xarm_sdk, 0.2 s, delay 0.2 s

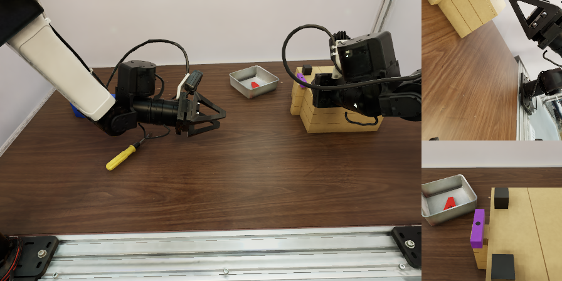R 322 -243 136, 92 4 -39, 4 -100 -2, 39. L 263 4 95, 2 -98 -21, -54 -18 82, 63. Camera -215 10 454, 75 1 -66, -1 -100 -3
right.set_servo_cartesian([321.8, -243.4, 136.5, -177.2, -66.8, -0.4])
right.set_gripper_position(378)
left.set_servo_cartesian([262.9, 4.1, 95.0, 104.3, -32.2, -6.8])
left.set_gripper_position(604)

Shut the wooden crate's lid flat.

right.set_servo_cartesian([322.5, -244.4, 191.7, -179.8, -55.0, 1.0])
right.set_gripper_position(384)
left.set_servo_cartesian([262.9, 4.2, 94.7, 104.3, -32.1, -6.8])
left.set_gripper_position(598)
